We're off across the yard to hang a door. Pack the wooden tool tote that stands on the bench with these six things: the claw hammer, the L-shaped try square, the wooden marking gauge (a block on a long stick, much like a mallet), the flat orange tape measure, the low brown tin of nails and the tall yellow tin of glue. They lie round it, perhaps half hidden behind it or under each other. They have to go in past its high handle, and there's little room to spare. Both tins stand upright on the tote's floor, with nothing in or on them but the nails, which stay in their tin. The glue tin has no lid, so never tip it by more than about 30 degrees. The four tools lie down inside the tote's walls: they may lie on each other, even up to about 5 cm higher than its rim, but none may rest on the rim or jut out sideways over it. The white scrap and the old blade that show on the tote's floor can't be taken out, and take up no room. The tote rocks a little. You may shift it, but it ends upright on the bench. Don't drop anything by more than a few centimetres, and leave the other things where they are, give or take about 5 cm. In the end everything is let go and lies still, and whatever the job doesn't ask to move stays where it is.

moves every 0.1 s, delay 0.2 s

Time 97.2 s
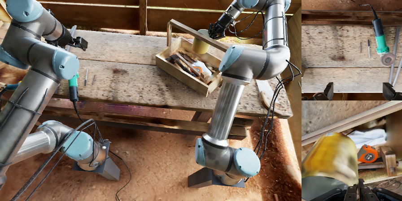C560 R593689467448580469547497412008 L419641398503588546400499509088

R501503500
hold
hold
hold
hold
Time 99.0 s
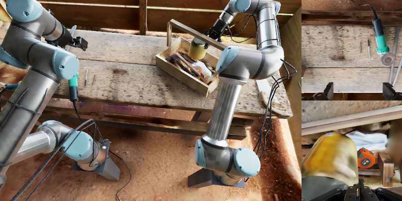C560 R590699463456580459565497424008 L419641398503588546400499509088

R498524497500488500493
R498525498500488500493
R498519499500491500493
R498519499500494500493
R499519499500496500493
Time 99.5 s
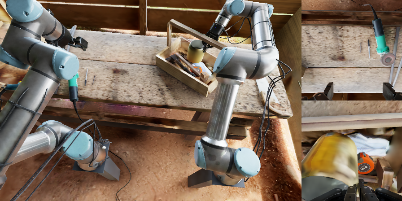C560 R590706462461580455574497432008 L419641398503588546400499509088

R499519500
R499518499
R499515499
R499511499500500500519
R499508499500500500519
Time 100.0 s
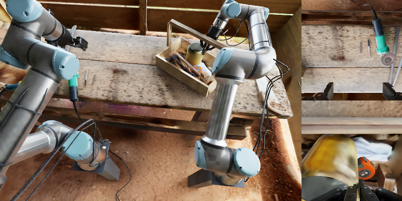C560 R590711462463580454576497435008 L419641398503588546400499509088

R499505499500500500519
R499502499500500500519
R499495499500501500507
R499488499500502500500
R499481500500503500500
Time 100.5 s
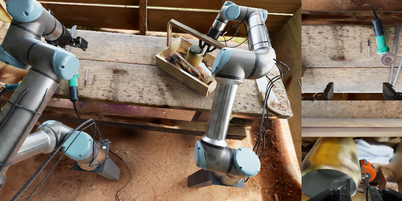C560 R589713462463580453576497435027 L419641398503588546400499509088

R500477500500504500500
R500474501500505500500
R500473501500505500500
R500473500500505500500
R500474500500505500500
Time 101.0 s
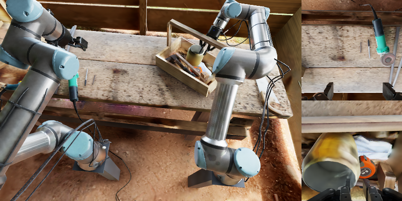C560 R589707462461580455573497432026 L419641398503588546400499509088

R500475500501511500500
R500476501501517500500
R500480501501517500512
R500484501500516500512
R500489500500511500512
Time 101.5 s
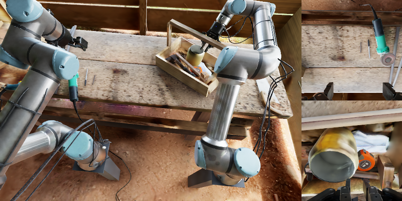C560 R589700462457580459566497425026 L419641398503588546400499509088

R500492500500507500511
R501495500500504500500
R501497500
R501498500
hold
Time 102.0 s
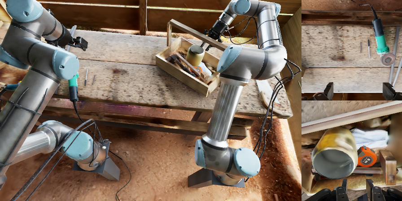C560 R589698462453580464558497419038 L419641398503588546400499509088

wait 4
R518508511501504499500
R566527538503516494500
R631552566506531489500
R623550561506529489500
R599540546504523492500
